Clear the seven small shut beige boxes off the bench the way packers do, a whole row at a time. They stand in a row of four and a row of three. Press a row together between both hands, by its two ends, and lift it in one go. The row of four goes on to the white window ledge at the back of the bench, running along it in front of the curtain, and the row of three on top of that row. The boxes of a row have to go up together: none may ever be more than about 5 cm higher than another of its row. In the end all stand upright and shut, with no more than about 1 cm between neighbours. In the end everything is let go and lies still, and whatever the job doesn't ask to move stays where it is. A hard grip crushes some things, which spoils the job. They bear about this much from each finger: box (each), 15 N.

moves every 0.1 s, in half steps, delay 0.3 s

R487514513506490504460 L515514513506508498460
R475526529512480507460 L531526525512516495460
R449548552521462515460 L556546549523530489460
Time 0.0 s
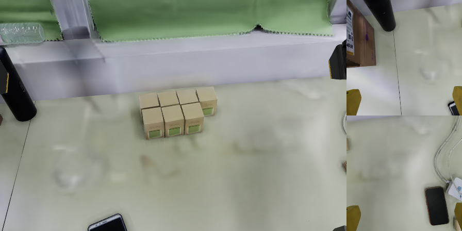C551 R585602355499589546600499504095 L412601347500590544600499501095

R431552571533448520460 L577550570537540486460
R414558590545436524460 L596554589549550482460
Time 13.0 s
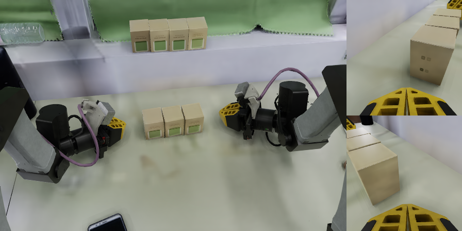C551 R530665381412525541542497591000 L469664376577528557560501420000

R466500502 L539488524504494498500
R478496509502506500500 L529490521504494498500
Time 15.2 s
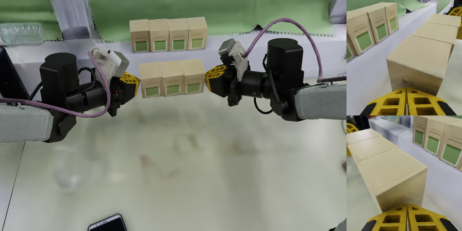C551 R517629385414524545546495589000 L480627385578525558559503420000

R476402551492490502500 L538412538492530500500
R473418559490490502500 L538428548490532502500
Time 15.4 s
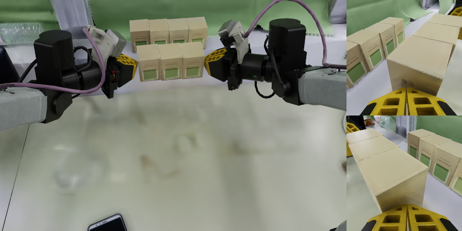C551 R517622388415524546546495589000 L480620388578525558559503419000

R469432565490488502500 L537442554490532502500
R467434568492488502500 L539444558492532500500
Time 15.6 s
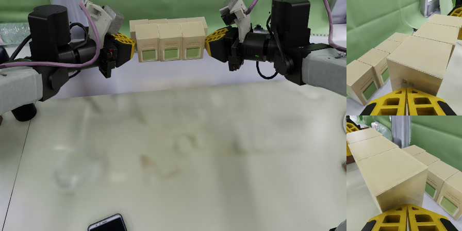C551 R517610396415524547548495588000 L480608396578525557558504419000

R463452564494486502500 L539460554494530498500
R461468556496486502500 L542478548494530498500
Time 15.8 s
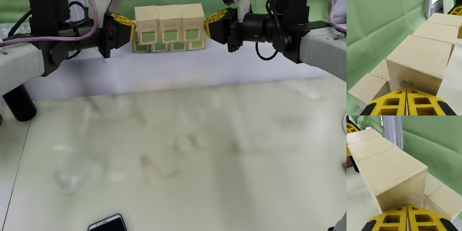C551 R517607402416525548549496587000 L479605403579526556557503418000

R464492540500486504500 L543502530498530498500
R465504530506484504500 L543514518502528496500
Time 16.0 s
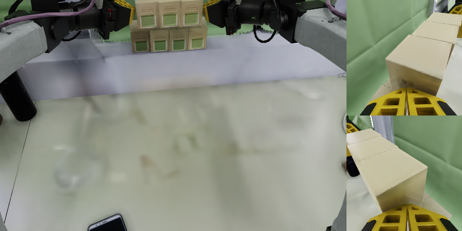C551 R516602413417525549550497587000 L479600414579527555556502417000

R468524506504484504500 L542532494502526496500
R470532493504484504500 L541534480502524496500
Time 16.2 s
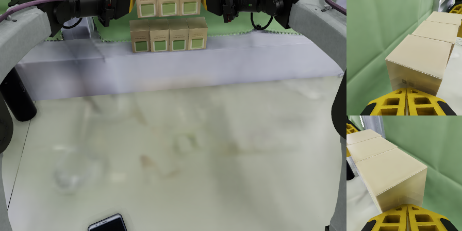C551 R515602420417526549550498586000 L478601421580528554555502417000

R475526481500486502500 L539528472500522496500
R479524479496488500500 L535530472494518498500
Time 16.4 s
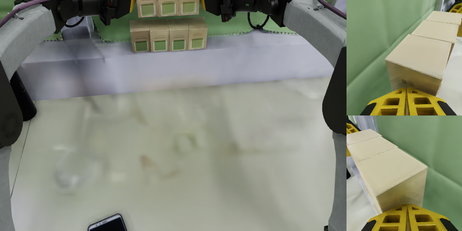C551 R515607423417528549551500586000 L478606424580530552555499416000

R479514479494490502500 L533520474494516498500
R479514479494490500500 L531520477494516500500
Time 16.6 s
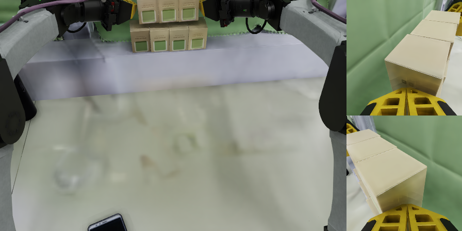C551 R515612423418530548551501586000 L478611424580531551554497416000

R479518479492490500500 L531526477492514500500
R479520479492490500500 L529530477490514502500
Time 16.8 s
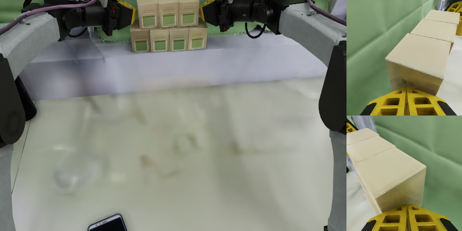C551 R516613423418530548551502586000 L478612423580532550554497416000

R487520485492494500500 L521532483488510501500
R496522490492496498500 L513532487488506501500
